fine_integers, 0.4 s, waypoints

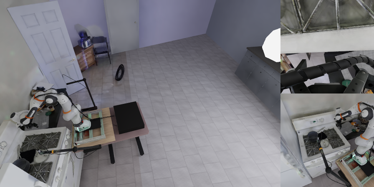R 520 -20 106, -18 -12 -97, 95 -27 -15, 89. Camera -526 1364 1767, -19 -69 -70, -96 26 0
51966,-1993,10550,-24654,-18928,3502,8860

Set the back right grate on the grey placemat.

56130,7848,10816,-19503,-22272,-700,8860
